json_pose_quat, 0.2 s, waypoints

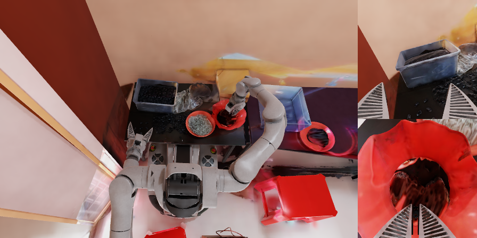R 562 -325 53, 1 0 -100, 71 70 0, 10. L 362 256 202, 93 0 -38, -11 -95 -28, 119. Camera -185 7 1383, 46 2 -89, 5 -100 0
{"right": {"position": [0.562, -0.325, 0.053], "rotation": [0.003, 0.387, 0.922, 0.001], "gripper": 0.010}, "left": {"position": [0.362, 0.256, 0.202], "rotation": [0.086, -0.819, 0.128, -0.552], "gripper": 0.119}}

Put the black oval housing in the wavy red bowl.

{"right": {"position": [0.561, -0.327, 0.050], "rotation": [0.002, 0.389, 0.921, -0.003], "gripper": 0.006}}
